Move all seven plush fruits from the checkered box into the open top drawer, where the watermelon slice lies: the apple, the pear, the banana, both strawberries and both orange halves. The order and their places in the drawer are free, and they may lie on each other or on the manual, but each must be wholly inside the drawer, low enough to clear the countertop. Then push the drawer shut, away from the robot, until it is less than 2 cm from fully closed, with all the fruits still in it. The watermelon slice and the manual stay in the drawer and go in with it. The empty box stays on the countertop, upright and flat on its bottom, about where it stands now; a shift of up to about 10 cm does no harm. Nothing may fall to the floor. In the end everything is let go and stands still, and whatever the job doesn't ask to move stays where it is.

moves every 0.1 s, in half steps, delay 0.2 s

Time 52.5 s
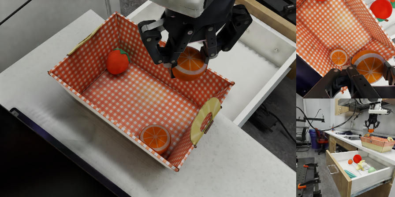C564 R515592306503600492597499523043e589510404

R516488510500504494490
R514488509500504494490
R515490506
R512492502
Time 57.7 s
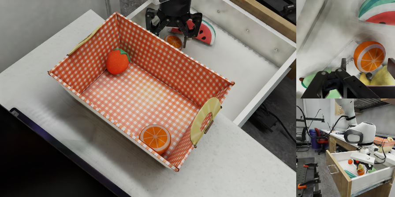C564 R518661371502598482599496486070e580508419

R515302478501508496505
R515310469501510496505
R510322457501512496505
R502332448500514494500
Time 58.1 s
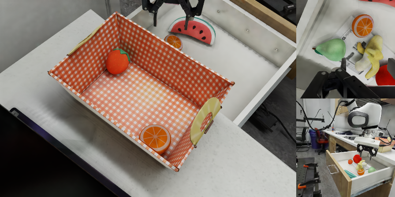C564 R516635365502598478598494482072e592497424

R492354424500514494493
R481372406500516494493
R473404382500516494494
R467430362500516494500
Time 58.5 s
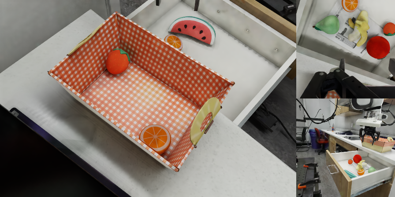C564 R516610354503597475596490475071e601492428

R460462347502516494500
R454488336502514494500
R449512338502512494500
R448522345502512494500
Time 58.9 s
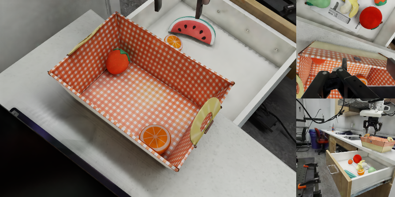C564 R513596334504596471593486466068e599494423

R448528362504510495500
R452526376505508498500
R459522398504506500500
R464516412506504500500
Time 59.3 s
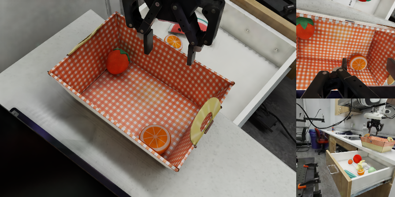C564 R509597312505595469590482461068e590504412

R470514438506502500500
R474510454506500502500
R480510473506500502500
R485508488508498503500
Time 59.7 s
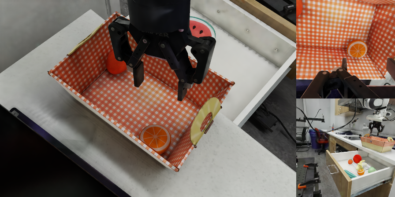C564 R505598299506594468589480458068e585513404

R491508497508498503500
R493506502508498503500
R497506503507498505500
R498508506508498503500
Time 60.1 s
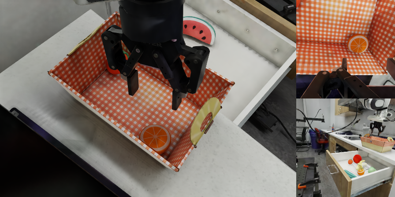C564 R503599296506594467589480458068e583516402

R499508504506500502500
R499506502
R497504501
hold
